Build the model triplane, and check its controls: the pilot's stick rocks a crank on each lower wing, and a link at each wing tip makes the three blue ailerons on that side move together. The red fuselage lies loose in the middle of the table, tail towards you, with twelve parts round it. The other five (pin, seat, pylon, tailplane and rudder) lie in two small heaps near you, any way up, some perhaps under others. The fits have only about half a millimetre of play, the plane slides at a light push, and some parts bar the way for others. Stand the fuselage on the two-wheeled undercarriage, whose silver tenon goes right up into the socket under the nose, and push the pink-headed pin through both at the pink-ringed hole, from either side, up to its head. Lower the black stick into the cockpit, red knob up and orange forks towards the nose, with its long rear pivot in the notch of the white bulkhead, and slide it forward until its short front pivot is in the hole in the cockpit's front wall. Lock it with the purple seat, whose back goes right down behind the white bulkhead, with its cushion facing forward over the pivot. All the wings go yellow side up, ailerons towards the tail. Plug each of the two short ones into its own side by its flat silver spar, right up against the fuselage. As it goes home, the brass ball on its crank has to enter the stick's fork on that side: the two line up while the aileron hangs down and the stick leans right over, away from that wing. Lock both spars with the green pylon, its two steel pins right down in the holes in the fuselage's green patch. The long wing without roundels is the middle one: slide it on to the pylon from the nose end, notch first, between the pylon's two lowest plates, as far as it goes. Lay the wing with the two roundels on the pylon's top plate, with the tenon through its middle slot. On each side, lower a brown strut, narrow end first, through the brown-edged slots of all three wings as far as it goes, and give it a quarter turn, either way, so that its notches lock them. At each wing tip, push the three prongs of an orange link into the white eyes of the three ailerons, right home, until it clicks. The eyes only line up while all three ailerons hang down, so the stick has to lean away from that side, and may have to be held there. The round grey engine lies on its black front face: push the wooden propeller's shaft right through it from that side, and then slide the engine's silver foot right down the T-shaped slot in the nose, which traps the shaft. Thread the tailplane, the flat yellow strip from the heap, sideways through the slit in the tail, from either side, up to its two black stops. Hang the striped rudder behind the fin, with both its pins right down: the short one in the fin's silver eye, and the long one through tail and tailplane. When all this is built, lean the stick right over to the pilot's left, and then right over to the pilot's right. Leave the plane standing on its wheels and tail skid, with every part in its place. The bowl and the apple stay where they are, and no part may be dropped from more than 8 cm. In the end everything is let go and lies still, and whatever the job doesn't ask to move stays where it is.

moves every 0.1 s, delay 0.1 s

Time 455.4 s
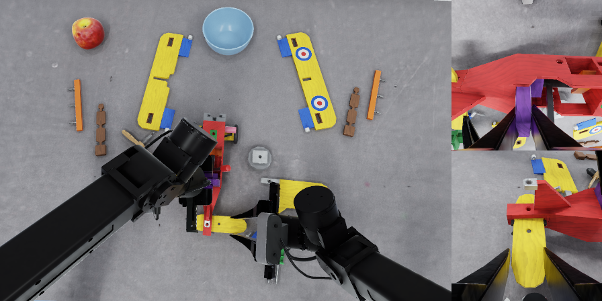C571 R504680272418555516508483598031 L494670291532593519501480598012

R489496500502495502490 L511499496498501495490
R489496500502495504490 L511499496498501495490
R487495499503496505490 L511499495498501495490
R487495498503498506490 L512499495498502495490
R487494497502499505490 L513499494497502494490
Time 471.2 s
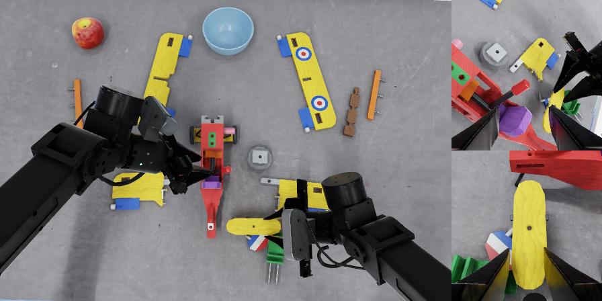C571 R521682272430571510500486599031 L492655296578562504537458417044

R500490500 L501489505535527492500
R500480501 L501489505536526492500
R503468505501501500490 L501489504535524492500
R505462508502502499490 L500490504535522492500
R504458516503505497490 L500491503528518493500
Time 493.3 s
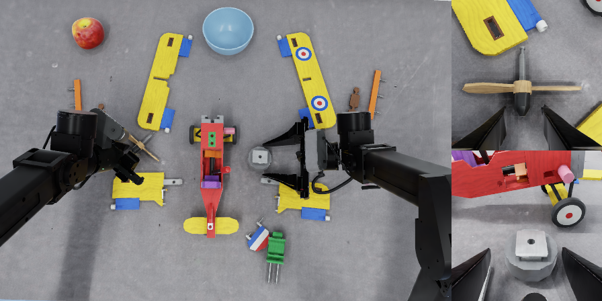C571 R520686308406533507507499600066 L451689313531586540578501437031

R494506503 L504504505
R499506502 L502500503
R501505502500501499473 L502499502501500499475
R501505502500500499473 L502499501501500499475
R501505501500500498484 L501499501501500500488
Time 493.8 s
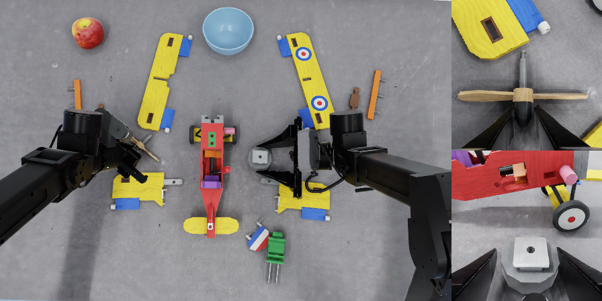C571 R518687309406533507507499600050 L452690315532586541578501437013

R501504501500501498490 L501500500501500500494
R502504501500501498490 L501500500500500500494
R501504501500501498490 L501500500500500500494
R501495501 L501492499
R501486500 L500483500
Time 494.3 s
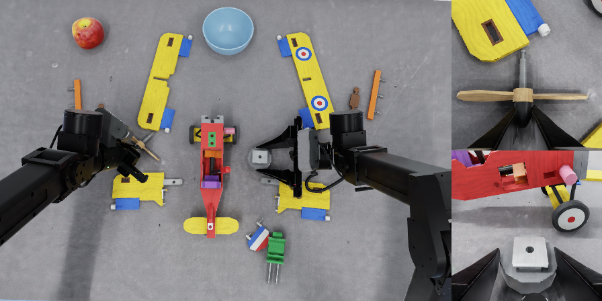C571 R518687309406534507507499600050 L452690315532585541578501437013

R501474500 L500472500
R499462500 L499467499
R498471500501499503490 L499480498
R498485499500499503490 L500495497
R499494498 L500503497
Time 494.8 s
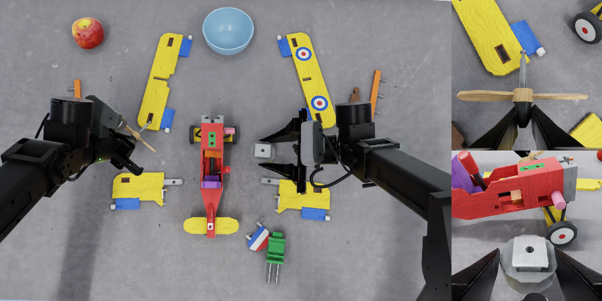C571 R519678309407537508509499600050 L452678315532585542578502437013

R498494498
R498493499500498502490
R498493499501498502490
R498494499501498503490
R499496499
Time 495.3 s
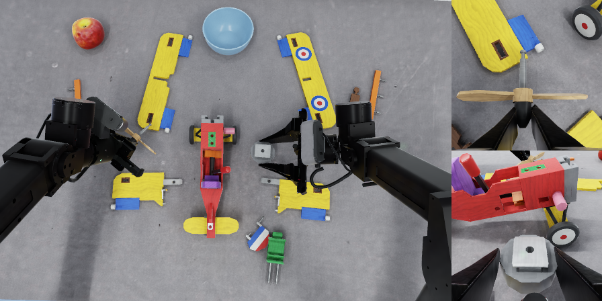C571 R519678309407535507508500600050 L452679315532585541578502437013

R499497500
hold
hold
R502491492 L505490495502511501490
R504483484 L511480491505522502490
R502474476501500498490 L518470488507532502490
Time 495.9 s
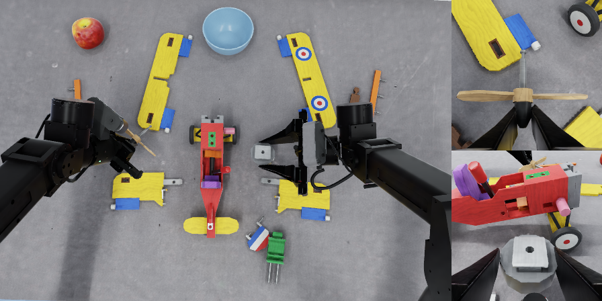C571 R519674306406534507507499600050 L453676313535585540571504429014

R500470472501499497490 L520468485508537502490
R497474473507496492490 L521467482508540502490
R495480476512494487490 L521467481508541502490
R495488482518491482490 L522467480508541502490
R496492488521489479490 L521468479508541502490
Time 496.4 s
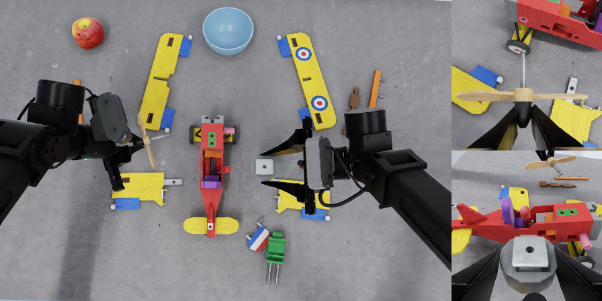C571 R517661295411545505497483598050 L462659307551582526519518404014

R497495490523488478490 L520468479507541502490
R497495490523486478490 L520468478507541502490
R497494491523485479490 L520469477507540502490
R497494491523484479490 L519469477506539502490
R497494491523483479490 L517474478505534502490
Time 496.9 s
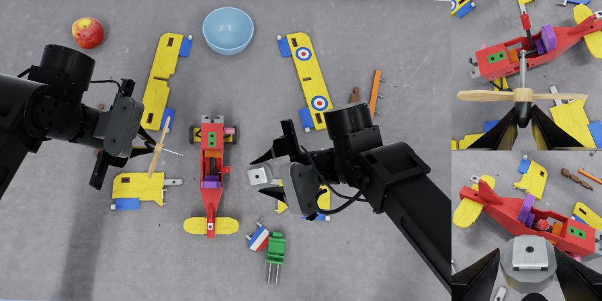C571 R514657290428569508465454582050 L472643301555583503459531414014

R497494492523482479490 L515478478503529501490
R498494493522482479490 L512487481501519501490
R498494493522482479490 L510495484500511500490
R498493493521481479490 L508499488499506500490
R498493494521481479490 L506499491499504500490
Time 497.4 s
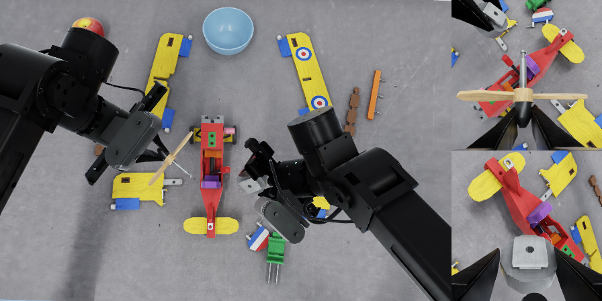C571 R511653286448584516429448546050 L478637294553585492436534431014

R498493495520481480490 L503500494
R498493495519482480490 L501500495
R497492496519482480490 L500500496
R497492496519481480490 L500500497
R496493497519480478490 L500501497
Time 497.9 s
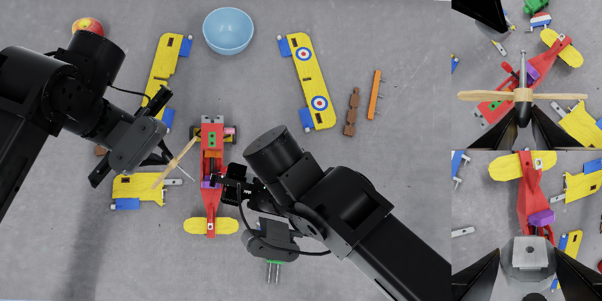C571 R507649283467590529407464505050 L479637293553585492435534432014

R495493497520479477490 L500501497
R493493497521478476490 L500500497
R493492498522478475490 L500500498
R491491498522478473490
R491490499522478472490
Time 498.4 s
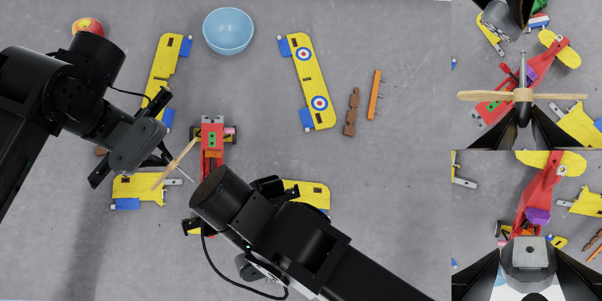C571 R501645280484586548407503463050 L479637293552585491435533432014

R490491500522478472490
R490490501522479473490
R492491502518484478490
R494491503515488482490
R497493504512493487490
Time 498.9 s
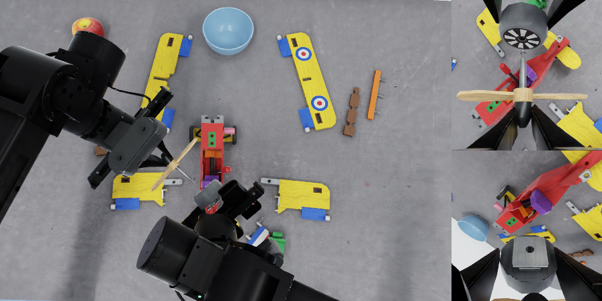C571 R495643279494575566431545443050 L479637293553585490435533432014

R498494503510495490490
R500495504507497493490
R502496504505499494490
R503497503504500496490
R503497503504501497490
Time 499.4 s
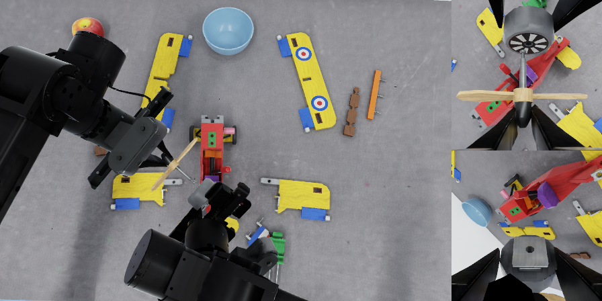C571 R493642279495571570439553442050 L479637293553585490435533431014

R503497503504501497490
R504497503503501497490
R503498502
hold
hold
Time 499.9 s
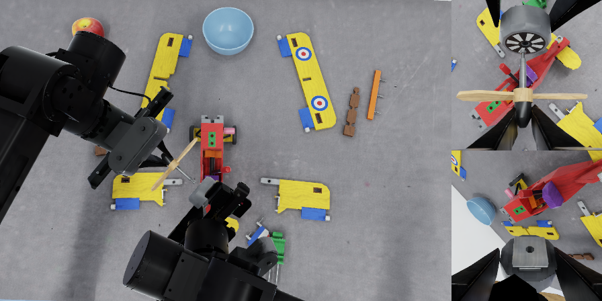C571 R494641279497569572439556444050 L479637293553585490435533431014

hold
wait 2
L501500499
L501501498
L502501498
L503500499
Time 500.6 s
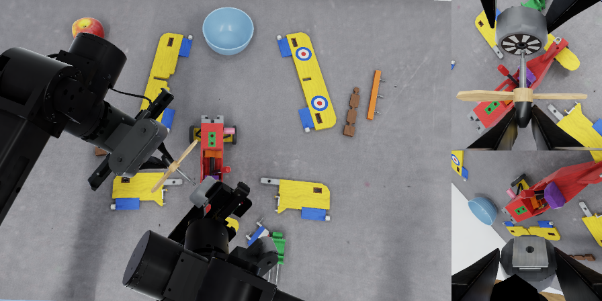C571 R494641280497569572440556444050 L479638292552585490434532432014

L503500500
L502500500
L502500500
L502500499
L502500499
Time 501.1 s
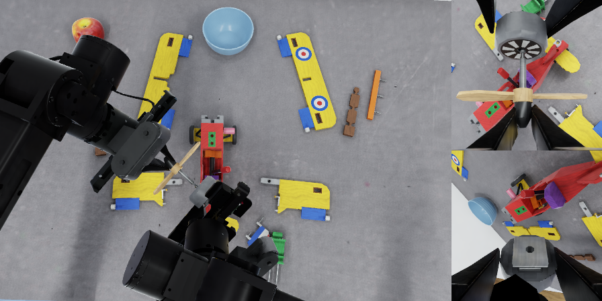C571 R494641279497569572440557444050 L480638291553584490434533432014

L502500500
L502501499500500500490
L502501499
hold
hold
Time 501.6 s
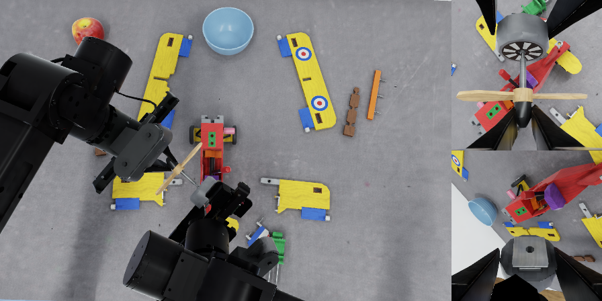C571 R494641279498569572440557444050 L481638291553584490434533432014

hold
hold
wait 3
L502500498
L504501496
L507502494
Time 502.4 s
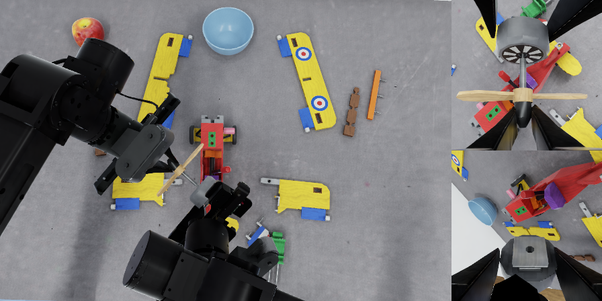C571 R494641279497569572440557444050 L482638290553584490434533432014

L508502493
L509502493
L508502494
L505501496
L504501497
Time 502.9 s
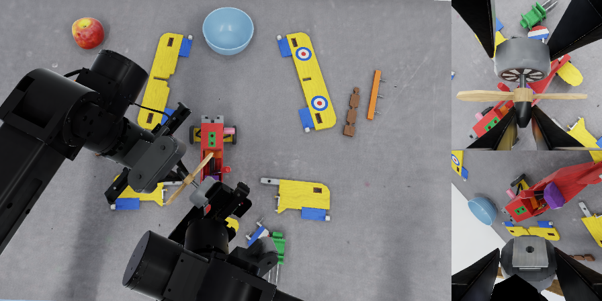C571 R494641279497569572440557444050 L485639287553584490434533432014

L505501496
L505501496
L505501497
L505501497
L503501498
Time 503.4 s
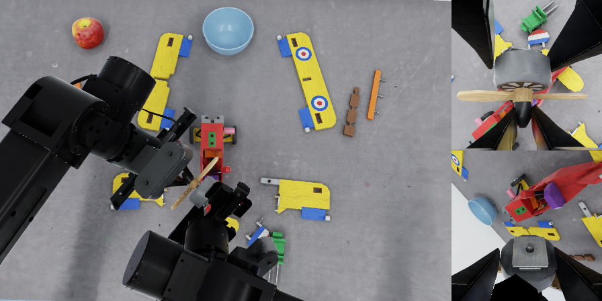C571 R494641279497569572440557444050 L487640285553584490434533432014

hold
L500500500
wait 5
L500500500500500500514
L500500500500500500514
L500500500500500500511
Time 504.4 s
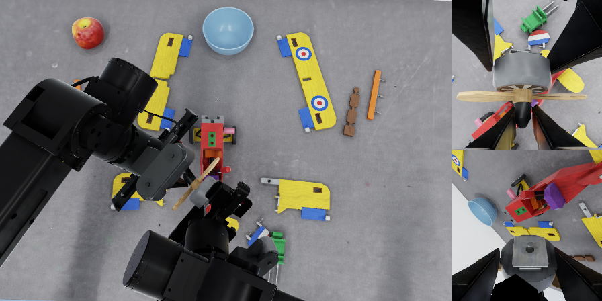C571 R494641280497569573439557444050 L487640285553584490434533432025

hold
L496494502
L492488502
L488481503
L486478502
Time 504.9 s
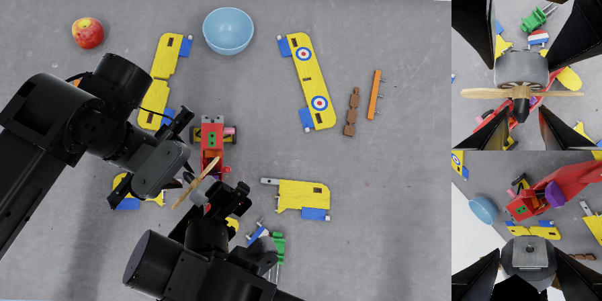C571 R494641280497569573439557444050 L485636286553584490435533432027

L490487501
L495496499
hold
hold
hold
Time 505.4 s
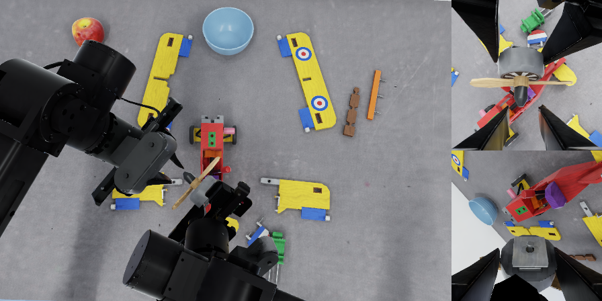C571 R494641280497569573440557444050 L483632286553584490435533432027

R510498502499505508490 L487499497499496497500
R520496504497511515490 L475499493497492495500
R527492507495515521490 L463500490496487492500
R529491508495517524490 L459501490495485490500
R533491508494519528490 L455503490493481487500
R535491508493521531490 L453505490492478485500
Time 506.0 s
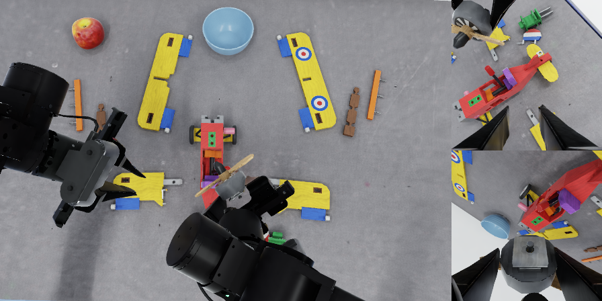C571 R508639282493572569415532458050 L465633281565576496456533416027

R537489509493523533490 L454509491492474482500
R538489509492523534490 L457511492491472481500
R538489510492523535490 L463514496491471481500
R538488510493523535490 L468516498491471480500
R531488520494518528490 L478519502490471480500
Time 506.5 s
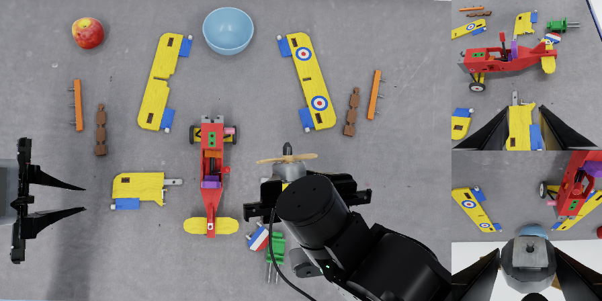C571 R530634287483574565402481495050 L444641277581555521509523403027

R525488530495513520490 L485521505490470481500
R514491544497505509490 L495518509492475485500
R506493553498499502490 L501515511494480488500
R495499556498496496490 L503510511496486491500
R488502554497495493490 L502507509497490493500
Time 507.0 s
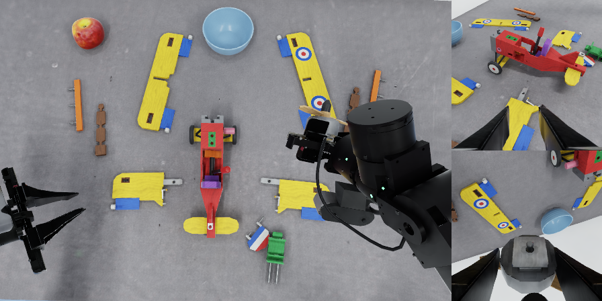C571 R538632309483576562405471509050 L442650279580540544547504412027

R476509548496494492490 L501503506498494496500
R470515543496495490490 L500501504499496498500
R460520531496496490490 L500500503
R455523523496496490490
R452523510496497492490
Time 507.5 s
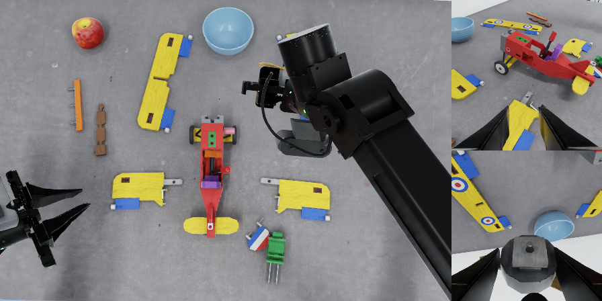C571 R521641328491583555401488502050 L442651281579538548552500414027

R452525502496498493490
R455523494496499494490
R459521491497500495490
R468518489498500497490
R473516490498500498490
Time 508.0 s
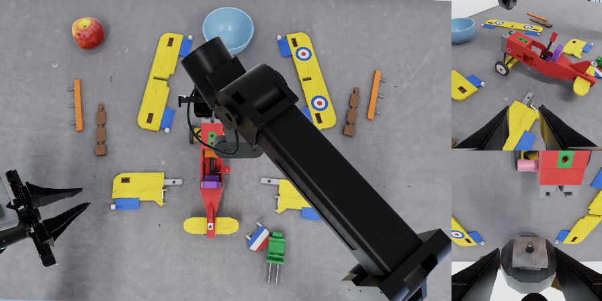C571 R500651326498586551400499498050 L442651281579538548552501415027

R483514495
R490515498
R495512501
R495510502
R496507501
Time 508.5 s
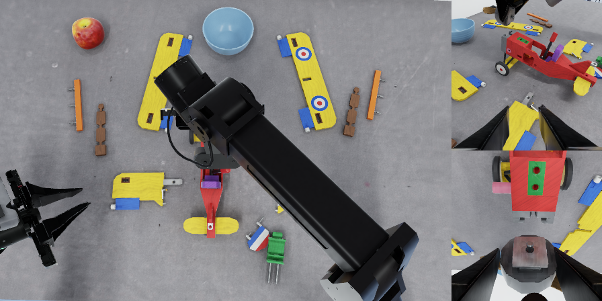C571 R495657324499587550400500498050 L442651281579538548552501415027

R496505501
R497504501
R498503501
R498502501
R498502501
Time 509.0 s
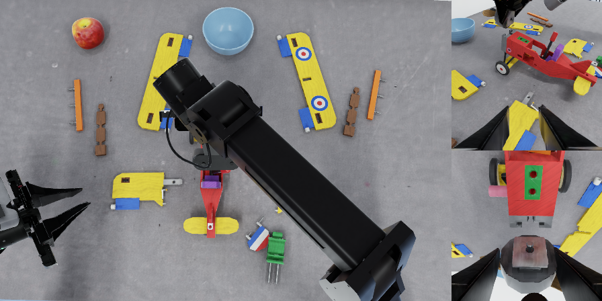C571 R495658324499587550400500499050 L442651281579538548552501415027

R498502501
R498502501
hold
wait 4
R500502500500500499490
R500504501
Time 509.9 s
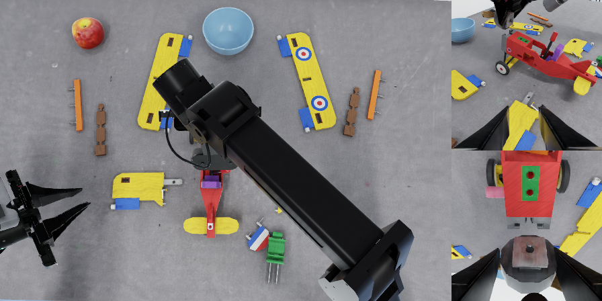C571 R494659324499587550400500499050 L442651281579538548552501415027

R500505501
R500504502
R501505501
R501505501
R501504500
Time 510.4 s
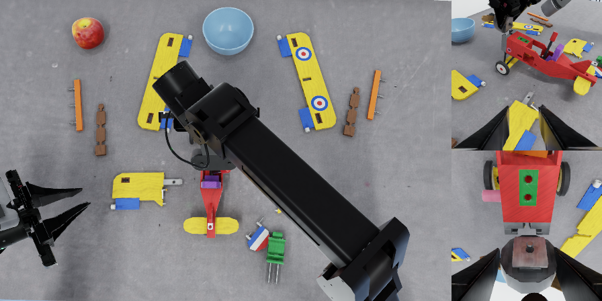C571 R494661325499587550400500499050 L442651281579538548552501415027

R501504500
R501503500
R501502500
R502501500
R502501500
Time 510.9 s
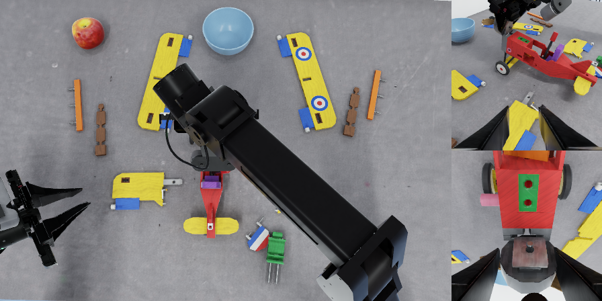C571 R494662325499587550400500499050 L442651281579538548552501415027

R502502500
R502503500
R501503500
R501503500499500499490
hold
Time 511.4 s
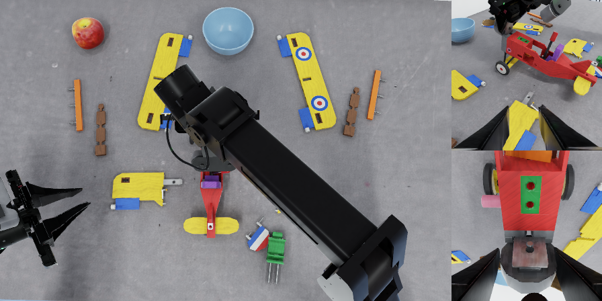C571 R494663325500586550400500499050 L442651281579538548552501415027

hold
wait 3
R500504500
R500508502500499500490
R500512503
R500513503
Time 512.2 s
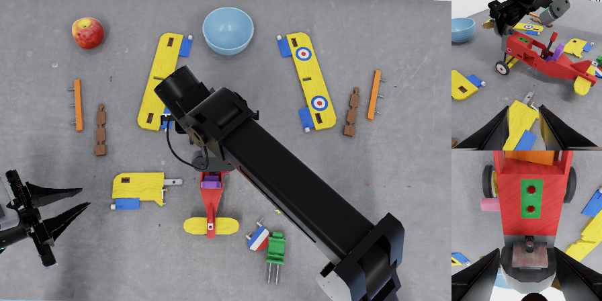C571 R494666326500587550400501499050 L442651281579538548552501415027

R499508502
R499507502
R500508502
R500509503
R500506502
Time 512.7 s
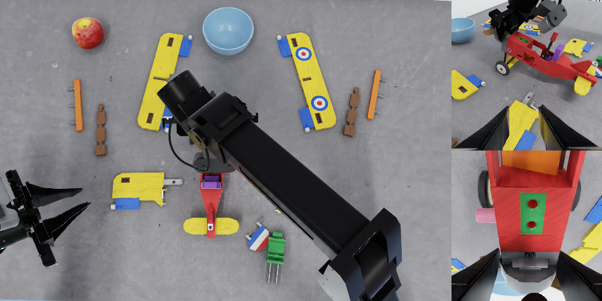C571 R494670326500587550400501499050 L442651281579538548552501415027

R500506502
R500506502
R500506502
R500503502
hold
